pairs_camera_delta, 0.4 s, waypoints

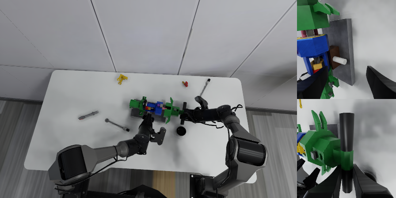R 185 97 908, -67 15 73, 72 40 57, 18. L -4 126 892, 11 -23 97, -24 94 26, 70. Camera 958, -1 -38 -92

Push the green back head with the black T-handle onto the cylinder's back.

R: position x=-10 y=-4 z=-5 rotation rx=+0.7 ry=-1.6 rz=-0.1 grip=-18 | L: position x=+0 y=+0 z=+0 rotation rx=+0.0 ry=+0.1 rz=-0.1 grip=+1
